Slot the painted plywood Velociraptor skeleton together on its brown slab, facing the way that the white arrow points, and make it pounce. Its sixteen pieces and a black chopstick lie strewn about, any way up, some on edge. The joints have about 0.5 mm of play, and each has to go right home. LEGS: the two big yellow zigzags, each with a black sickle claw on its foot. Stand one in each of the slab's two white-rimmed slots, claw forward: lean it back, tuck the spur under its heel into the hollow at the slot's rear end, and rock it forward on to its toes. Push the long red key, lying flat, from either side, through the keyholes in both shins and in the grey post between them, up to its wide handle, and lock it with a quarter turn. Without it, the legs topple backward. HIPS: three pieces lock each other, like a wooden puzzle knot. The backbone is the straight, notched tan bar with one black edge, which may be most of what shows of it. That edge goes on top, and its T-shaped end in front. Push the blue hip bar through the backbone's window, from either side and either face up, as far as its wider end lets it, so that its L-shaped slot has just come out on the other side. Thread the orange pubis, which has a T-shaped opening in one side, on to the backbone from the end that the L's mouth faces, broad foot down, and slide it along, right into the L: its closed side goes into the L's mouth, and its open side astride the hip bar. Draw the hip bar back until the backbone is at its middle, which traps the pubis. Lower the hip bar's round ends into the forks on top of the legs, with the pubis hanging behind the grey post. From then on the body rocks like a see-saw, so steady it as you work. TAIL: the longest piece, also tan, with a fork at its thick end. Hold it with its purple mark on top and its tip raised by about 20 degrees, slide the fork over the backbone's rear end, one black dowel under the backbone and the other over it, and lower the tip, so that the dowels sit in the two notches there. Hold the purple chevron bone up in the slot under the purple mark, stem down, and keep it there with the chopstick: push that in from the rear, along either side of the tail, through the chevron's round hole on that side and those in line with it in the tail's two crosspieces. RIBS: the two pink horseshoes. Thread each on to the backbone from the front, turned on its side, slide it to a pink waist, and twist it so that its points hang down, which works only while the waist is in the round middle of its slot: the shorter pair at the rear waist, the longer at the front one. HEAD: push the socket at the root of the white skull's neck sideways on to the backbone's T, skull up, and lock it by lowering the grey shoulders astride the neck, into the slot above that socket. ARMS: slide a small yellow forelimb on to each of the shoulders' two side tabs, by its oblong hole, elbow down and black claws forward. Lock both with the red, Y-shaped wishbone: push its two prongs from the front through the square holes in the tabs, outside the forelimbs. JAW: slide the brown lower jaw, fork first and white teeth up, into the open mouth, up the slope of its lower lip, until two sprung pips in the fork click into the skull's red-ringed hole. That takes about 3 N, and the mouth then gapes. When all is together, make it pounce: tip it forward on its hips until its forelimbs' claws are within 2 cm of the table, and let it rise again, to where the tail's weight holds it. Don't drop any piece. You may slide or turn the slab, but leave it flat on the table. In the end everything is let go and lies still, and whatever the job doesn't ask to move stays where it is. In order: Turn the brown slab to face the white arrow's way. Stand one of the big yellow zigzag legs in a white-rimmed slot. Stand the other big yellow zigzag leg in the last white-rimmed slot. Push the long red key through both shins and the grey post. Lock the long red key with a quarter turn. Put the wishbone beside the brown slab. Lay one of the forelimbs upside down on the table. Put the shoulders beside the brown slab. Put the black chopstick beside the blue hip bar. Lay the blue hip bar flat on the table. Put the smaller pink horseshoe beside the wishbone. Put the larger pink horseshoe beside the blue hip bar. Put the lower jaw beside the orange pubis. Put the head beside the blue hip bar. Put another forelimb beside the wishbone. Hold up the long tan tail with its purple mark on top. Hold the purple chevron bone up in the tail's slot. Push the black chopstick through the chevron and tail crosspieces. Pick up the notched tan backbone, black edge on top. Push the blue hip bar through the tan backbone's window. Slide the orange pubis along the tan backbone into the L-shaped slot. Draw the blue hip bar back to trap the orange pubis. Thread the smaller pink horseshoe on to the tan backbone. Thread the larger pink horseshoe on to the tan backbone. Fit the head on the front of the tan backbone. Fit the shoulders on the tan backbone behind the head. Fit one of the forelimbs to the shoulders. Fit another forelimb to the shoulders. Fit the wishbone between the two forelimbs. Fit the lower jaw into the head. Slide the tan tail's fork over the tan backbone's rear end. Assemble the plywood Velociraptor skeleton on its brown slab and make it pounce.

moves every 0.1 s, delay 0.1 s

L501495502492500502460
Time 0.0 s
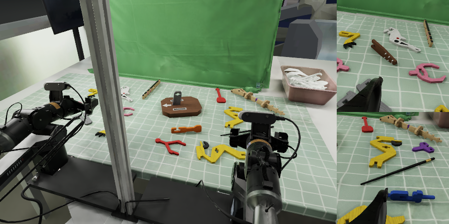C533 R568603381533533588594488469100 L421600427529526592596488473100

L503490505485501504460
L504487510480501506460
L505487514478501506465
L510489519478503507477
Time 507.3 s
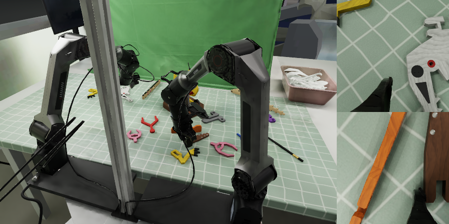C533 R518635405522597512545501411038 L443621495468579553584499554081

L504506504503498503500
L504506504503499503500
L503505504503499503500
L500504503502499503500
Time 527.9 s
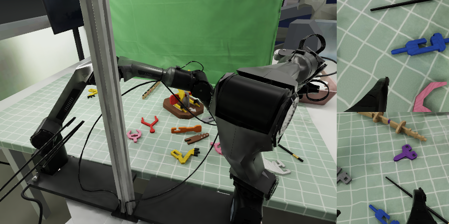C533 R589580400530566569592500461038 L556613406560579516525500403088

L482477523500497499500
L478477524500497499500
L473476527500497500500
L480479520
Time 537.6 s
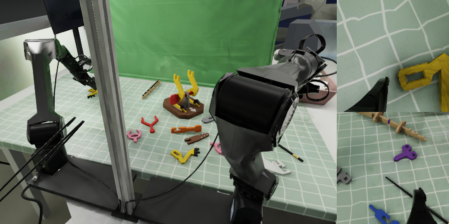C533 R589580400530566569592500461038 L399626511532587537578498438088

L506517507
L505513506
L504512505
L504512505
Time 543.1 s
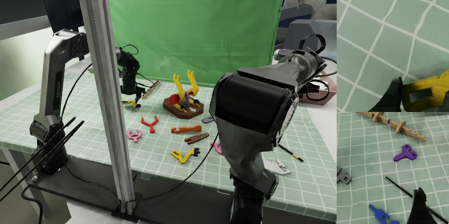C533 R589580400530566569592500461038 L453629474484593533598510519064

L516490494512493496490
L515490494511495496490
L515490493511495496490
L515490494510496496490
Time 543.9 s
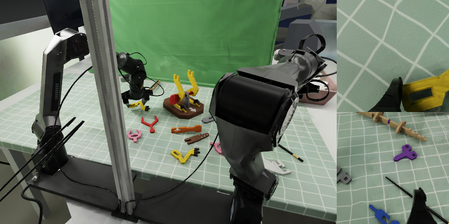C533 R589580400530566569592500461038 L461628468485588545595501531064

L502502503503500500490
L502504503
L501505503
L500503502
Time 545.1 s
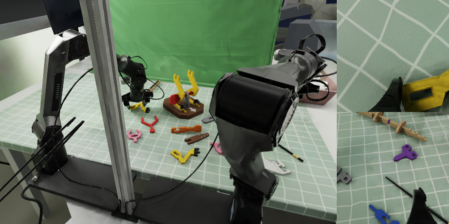C533 R589580400530566569592500461038 L462631468485587547595500531064

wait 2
L501502501
L501504501
L501506501
L501507501500500499490
L500507500
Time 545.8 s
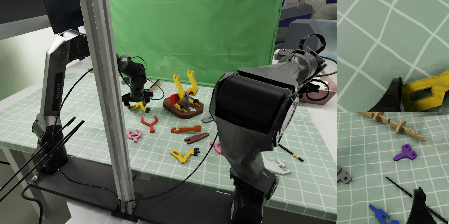C533 R589580400530566569592500461038 L462631469485587548595499531064

L499507500
L498507499
L497508499
L496506499
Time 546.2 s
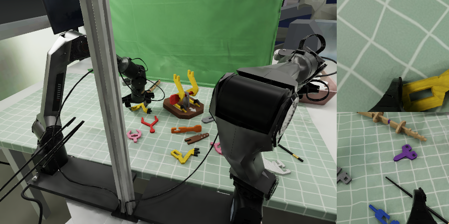C533 R589580400530566569592500461038 L463633469487586548595498530064

L496505498
L496504499
L496503499
L497503499
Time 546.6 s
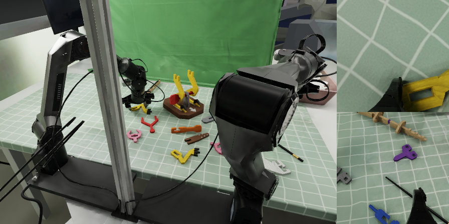C533 R589580400530566569592500461038 L463633469487586549595498530064

L496503499
L497503499
L497503498
L498503498
L500500500500500500490
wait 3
L500500500500500500514
L500500500500500500512
L500500500500500500510
hold
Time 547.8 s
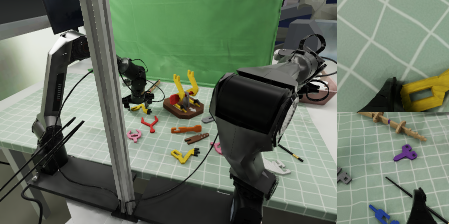C533 R589580400530566569592500461038 L463633469487586549595498530074

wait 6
R509507507496504504495
R518513514492509508495
R527517522489513509500
R531520526489515509500
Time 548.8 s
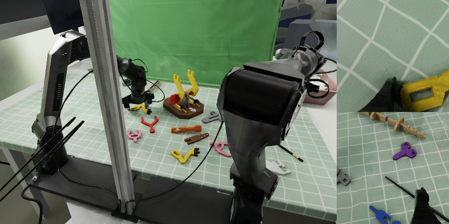C533 R592582402529570565590502456034 L463633469487586549595498530074

R530521529490516506500
R528520531492515504500
R521513524495511502500
R519513525496511500500
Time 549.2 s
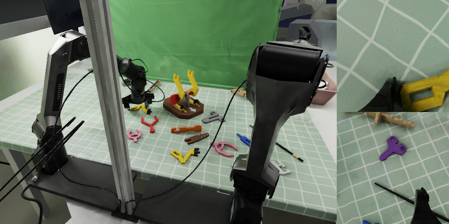C533 R600590411532580550581504442033 L463633469487586549595498530074

R519515529496511499500
R517514527497510499500
R516516529498509498500
R514516533499509497500
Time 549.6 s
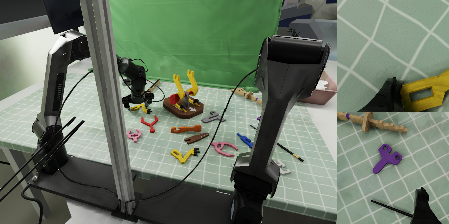C533 R605595419537583542574501433033 L463633469487586549595498530074

R513515531499508497500
R511516534500508497500
R510518536501508496500
R509518535501508496500
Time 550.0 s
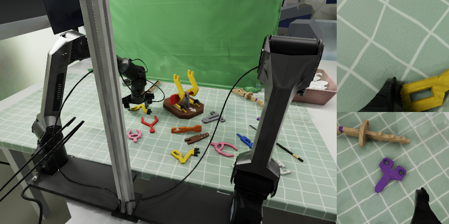C533 R608601429543582537567498426033 L463633469487586549595498530074

R506519536502507496500
R504519538503506496500
R503520538504506495500
R500521538505505495500
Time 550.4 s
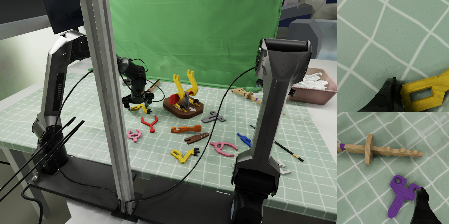C533 R610608440549580535561497421033 L463633469487586549595498530074

R498522538505504495500
R497520536505503496500
R498514526504503497500
R498511522504502497500
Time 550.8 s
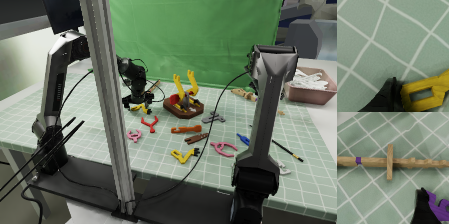C533 R609615451554576536557498418033 L463633469487586549595498530074

R497510519504501497500
R497510518503501498500
R497509516503501498500
R498507514
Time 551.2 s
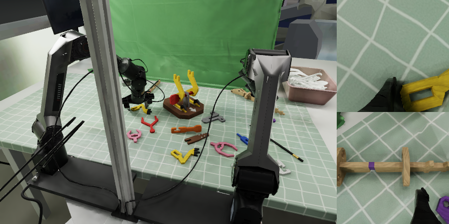C533 R608619457556573538555501417033 L463633469487586549595498530074

R498506511
R499505510501500498500
R499505509
R500505508501500498500
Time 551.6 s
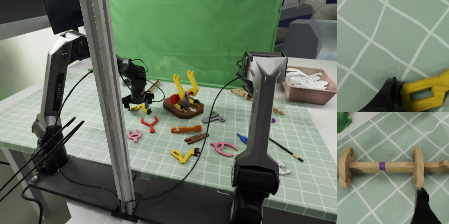C533 R606621460557572539555502417033 L463633469487586549595498530074

R500505508
R500503506
R501501504
R501500502
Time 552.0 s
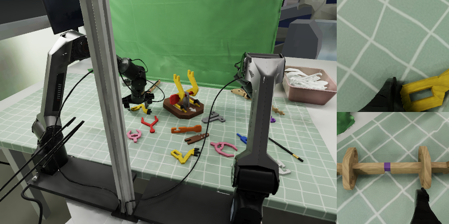C533 R606622462557572540555502417033 L463633469487586549595498530074

R501500502
R502500502
R502500502
hold
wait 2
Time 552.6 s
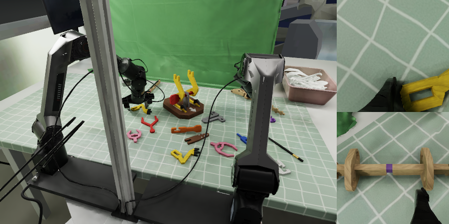C533 R606622463558571540555502417033 L463633469487586549595498530074

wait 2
R505507503
R509512506
R508512505
R510512504501501500500
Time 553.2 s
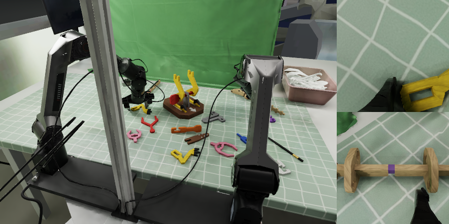C533 R607624464558571540556501417033 L463633469487586549595498530074

R511509504
R511509505
R510508504
R507505502
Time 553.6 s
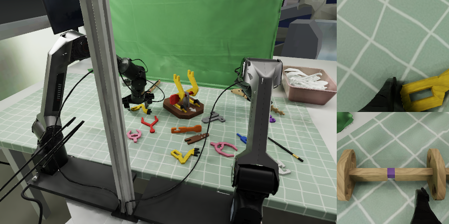C533 R609628465558571540555502417033 L463633469487586549595498530074

R506505501
R506506501
R506507501
R506507501
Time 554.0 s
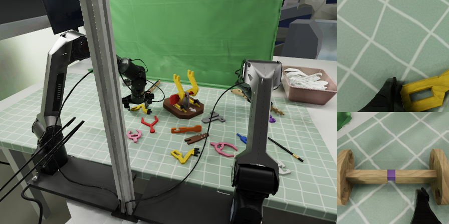C533 R610630466558571540556501417033 L463633469487586549595498530074

R505504500
R504501500
R504500500
R504500499
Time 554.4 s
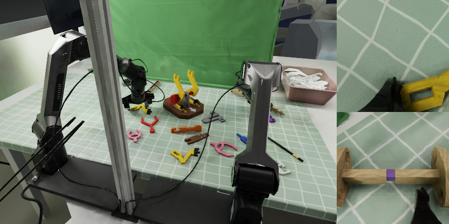C533 R611632467558571540556501417033 L463633469487586549595498530074

R504500499
R504500499
R503500499
hold
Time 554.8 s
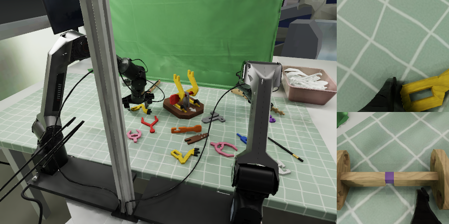C533 R611632466558571540555502417033 L463633469487586549595498530074

hold
hold
hold
R500500500500500500467
R500500500500500500467
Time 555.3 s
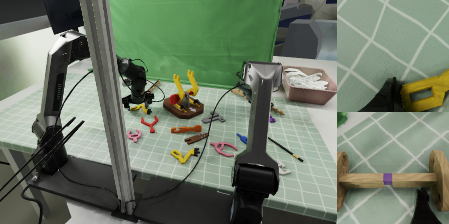C533 R612632466558571540555502417026 L463633469487586549595498530074

R500500500500500500482
R500500500500500500493
R500500500500500500493
R500500500500500500493
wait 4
R499487500 L501487495
R499473501 L502474489
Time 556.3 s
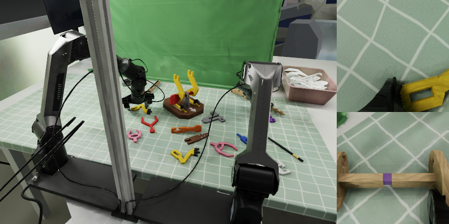C533 R612632466558571540555502417008 L463633469487586549595498530074

R490458509503493498493 L503466489501503500500
R483444517506486495493 L507461491502507499500
R477442520508482493493 L508468497504512499500
R473447520508481493493 L509474501505516499500
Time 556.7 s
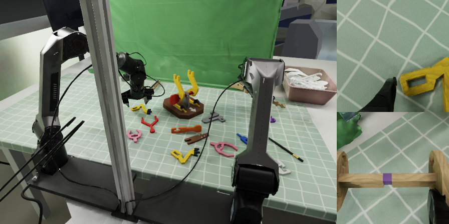C533 R610621469557569546561503421008 L464625466488586549596498527074

R473457517506483494493 L509481503505516499500
R473459514506483493493 L510482504506518499500
R473458513506483493493 L510482504507519499500
R473458511506484493493 L509481504507518499500
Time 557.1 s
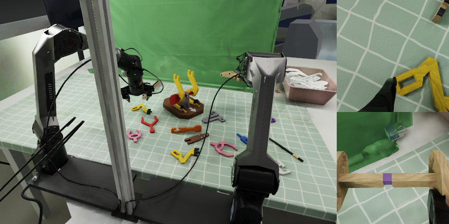C533 R603609475551562560574504433008 L466620466496584554599497512074

R472456510507484492493 L510481504508518499500
R471455508507484492493 L510480503508518499500
R471458507507484492493 L509481503508518499500
R468458506506483491493 L509479502508519500460
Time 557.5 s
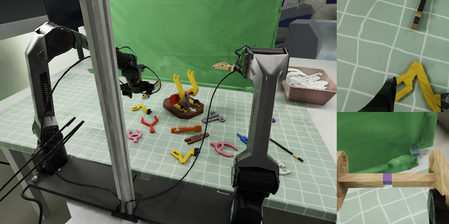C533 R596597478544554571584503446008 L468616467507581558600496493074

R465459504506482490493 L510478500509520500460
R469465502505484491493 L509480500508517500462
R467465500505483491493 L510480498509518500481
R464466498505481490493 L510479496510520500493
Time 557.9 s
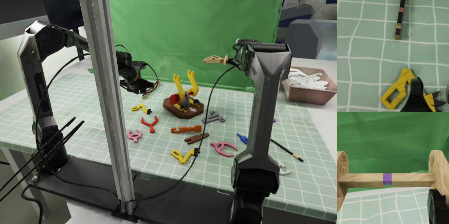C533 R587587480536547581592498461008 L470611467518577561597498475027

R469472498504485491493 L509481497509517500500
R466472496504484490493 L510479495510518500500
R462472494504482489493 L510478493510520500500
R469477494504485491493 L508481494508516500500
